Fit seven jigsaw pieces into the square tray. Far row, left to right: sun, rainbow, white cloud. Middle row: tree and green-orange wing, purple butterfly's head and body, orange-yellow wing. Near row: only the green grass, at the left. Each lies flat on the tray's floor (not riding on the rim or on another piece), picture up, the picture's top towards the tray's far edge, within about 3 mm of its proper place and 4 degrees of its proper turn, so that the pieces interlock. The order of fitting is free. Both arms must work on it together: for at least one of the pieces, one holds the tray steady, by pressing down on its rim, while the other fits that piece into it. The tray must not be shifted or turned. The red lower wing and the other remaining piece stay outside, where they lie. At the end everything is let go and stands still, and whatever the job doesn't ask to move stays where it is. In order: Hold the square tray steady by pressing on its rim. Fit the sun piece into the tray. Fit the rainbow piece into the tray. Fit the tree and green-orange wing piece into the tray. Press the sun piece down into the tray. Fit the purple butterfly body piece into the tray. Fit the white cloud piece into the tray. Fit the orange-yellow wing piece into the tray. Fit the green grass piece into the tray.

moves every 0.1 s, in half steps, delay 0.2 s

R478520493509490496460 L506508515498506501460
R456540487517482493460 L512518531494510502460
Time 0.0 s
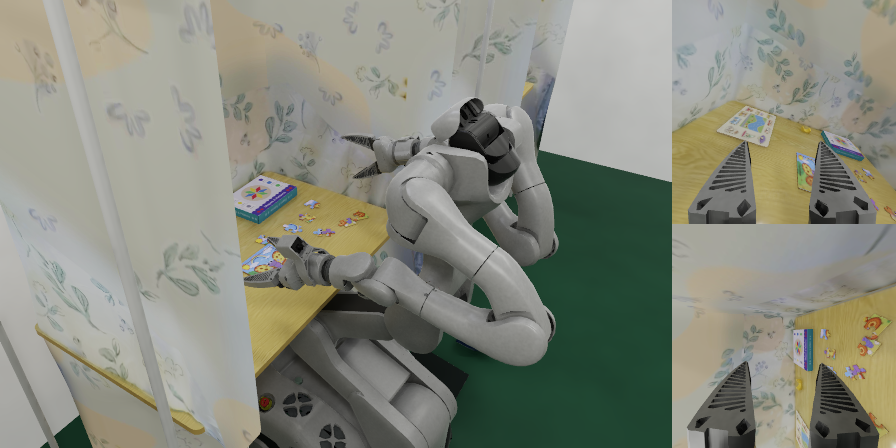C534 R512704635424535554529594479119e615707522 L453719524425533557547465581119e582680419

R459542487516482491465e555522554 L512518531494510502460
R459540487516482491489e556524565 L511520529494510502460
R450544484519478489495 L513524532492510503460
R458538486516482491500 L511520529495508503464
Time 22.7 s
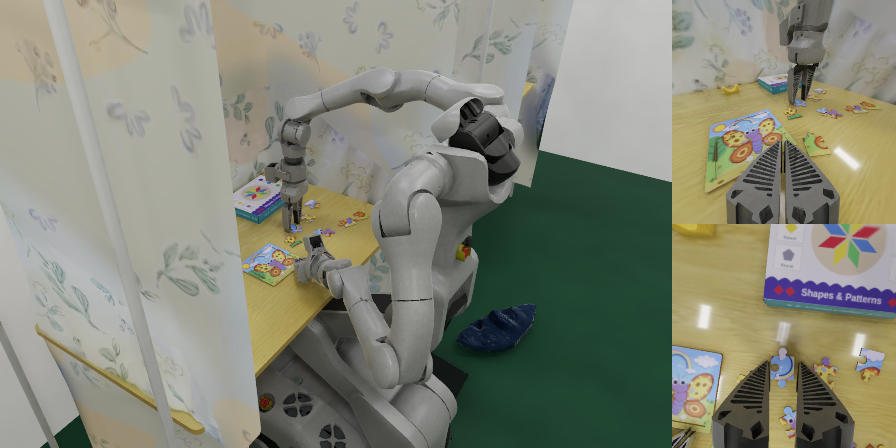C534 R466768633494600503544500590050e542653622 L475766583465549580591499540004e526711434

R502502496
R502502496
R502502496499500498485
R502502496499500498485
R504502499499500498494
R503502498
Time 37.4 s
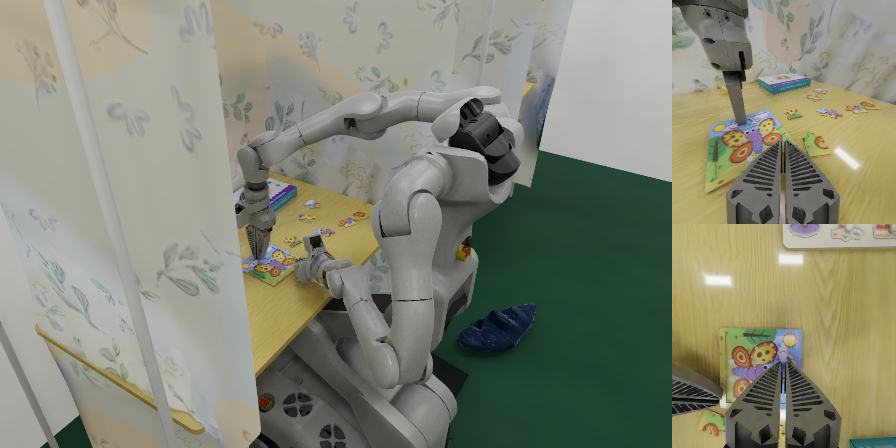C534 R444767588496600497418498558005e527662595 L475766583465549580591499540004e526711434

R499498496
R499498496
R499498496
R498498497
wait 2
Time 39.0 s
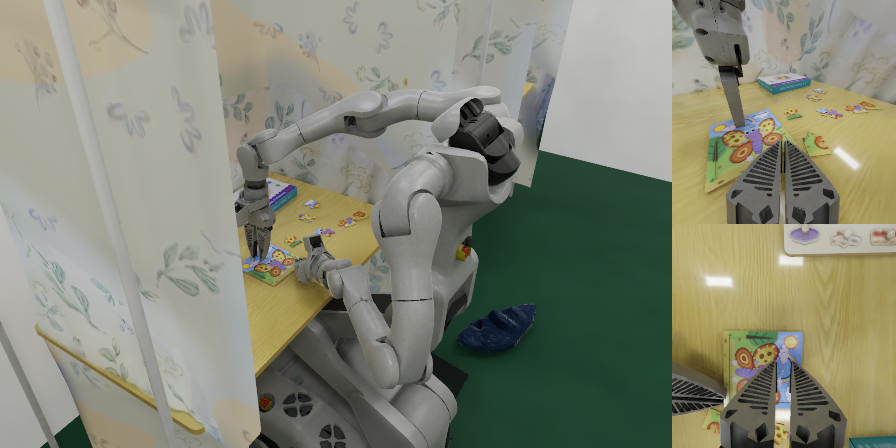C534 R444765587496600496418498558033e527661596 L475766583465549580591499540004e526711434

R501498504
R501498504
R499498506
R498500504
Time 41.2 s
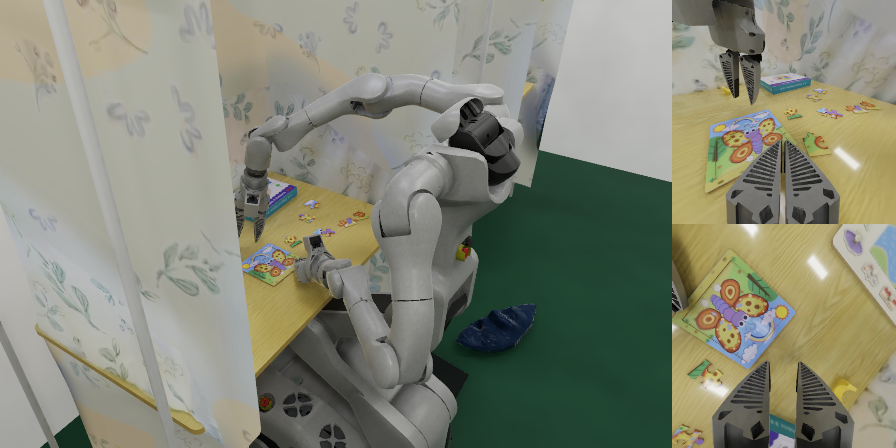C534 R434761605480598506403481487048e533652611 L475766583465549580591499540004e526711434

R567504519502454489500e523472533
R578506516500458486500e521474529
R582506515500462486500e521476527
R581504514500466486500e520478525
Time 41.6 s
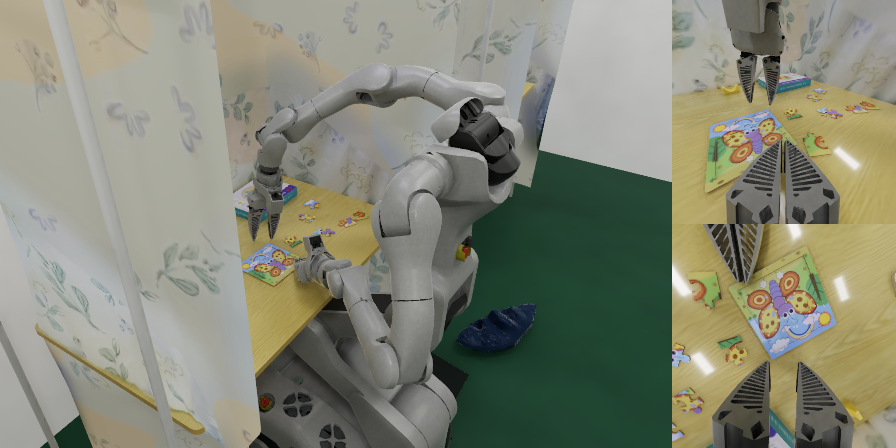C534 R447763608486599502412489454048e537646618 L475766583465549580591499540004e526711434

R576504514498472487500e518480519
R565502512496478488500e516484516
R550498508499484491500e511488512
R528498505499492496500e507492507
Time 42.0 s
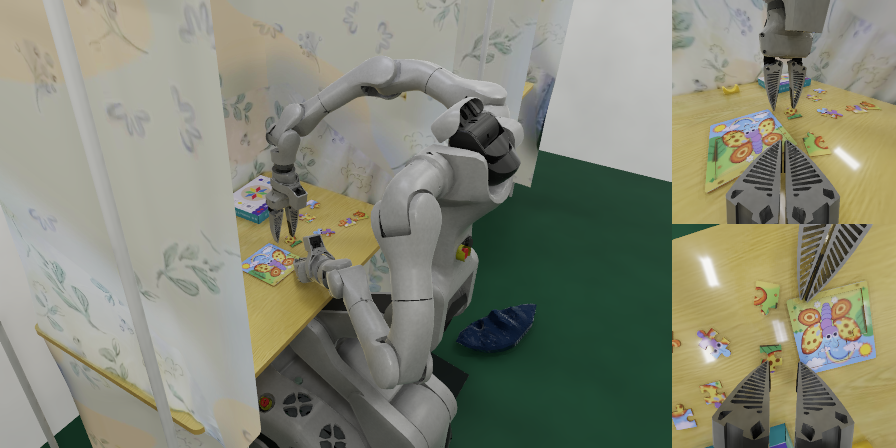C534 R463764611496600500424497435048e541642622 L475766583465549580591499540004e526711434

R511498502e502496503
hold
hold
hold
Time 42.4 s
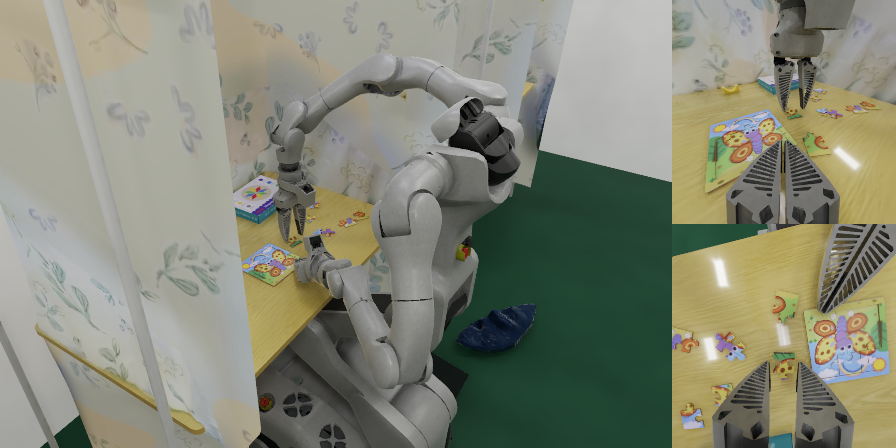C534 R469764612500600500428500430048e542641623 L475766583465549580591499540004e526711434

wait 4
R499510498e498508497
R499526498e494520495
R502534499e494526495
R503524498e497518495
R500510497
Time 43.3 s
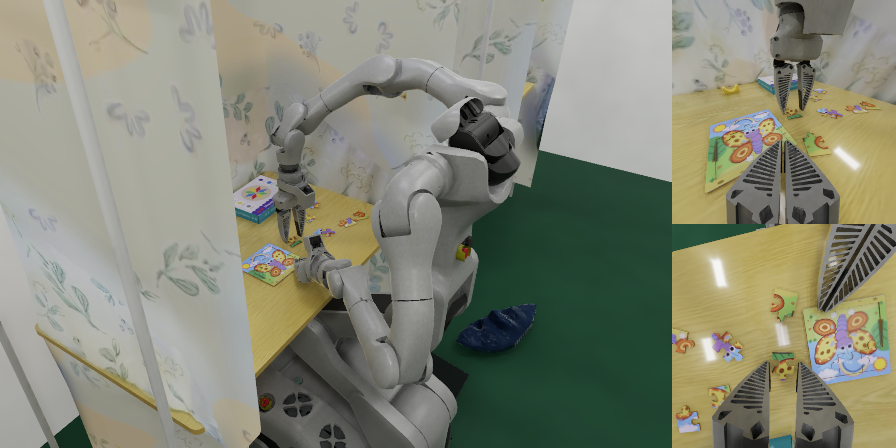C534 R468766612499600499428499431048e542642623 L475766583465549580591499540004e526711434

R496502501
R496502501
hold
hold
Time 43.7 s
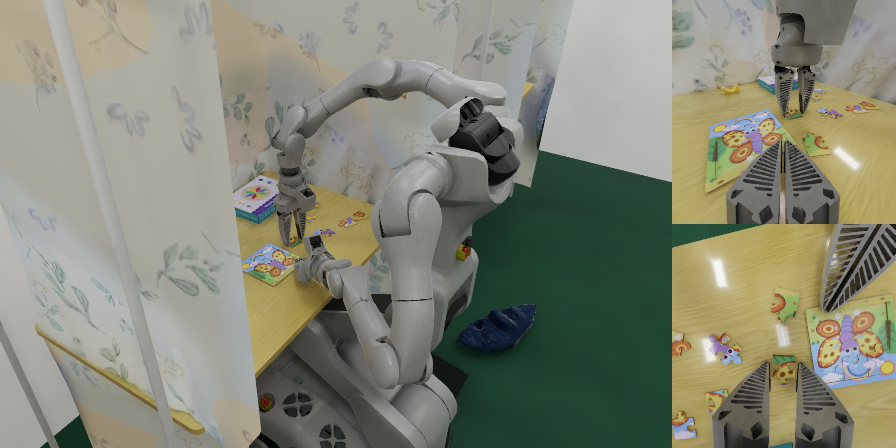C534 R469768612500600499428499431048e542644623 L475766583465549580591499540004e526711434

hold
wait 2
R499500498500498500485
R499500498500498500485
R498500497498500501493
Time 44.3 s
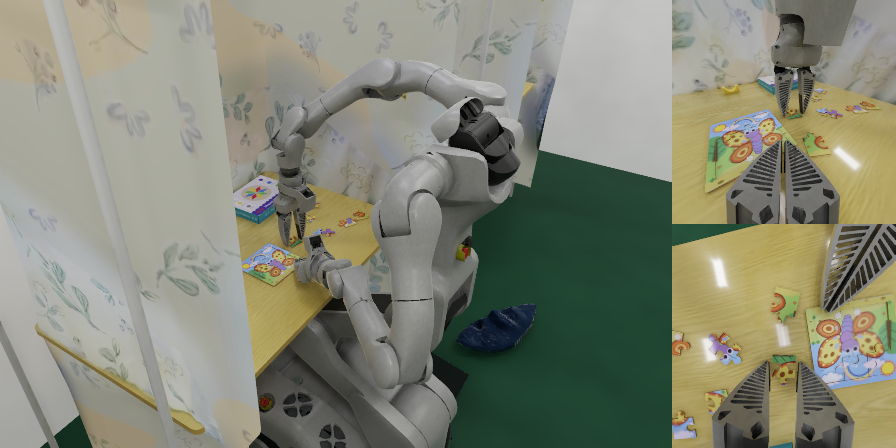C534 R469768612500600499428499430045e542644623 L475766583465549580591499540004e526711434

hold
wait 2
R498484497500500500507
R498468497
R498472501
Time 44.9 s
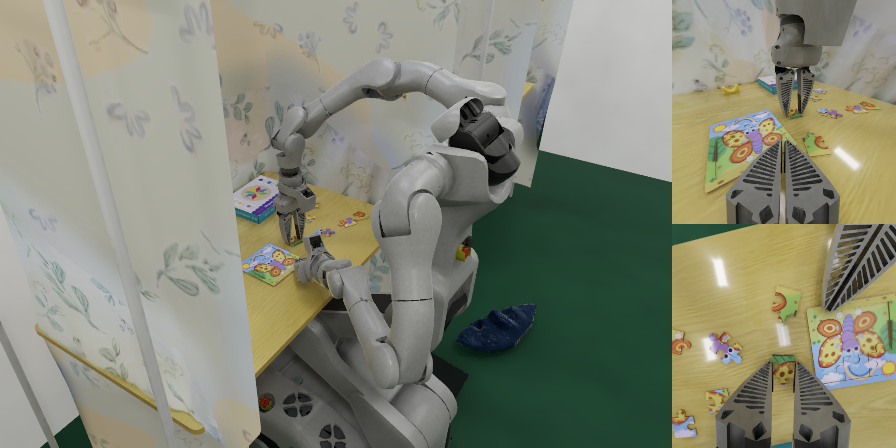C534 R469768612500600499428499430038e542644623 L475766583465549580591499540004e526711434

R498486504
R500496503
R500496503
R498496501
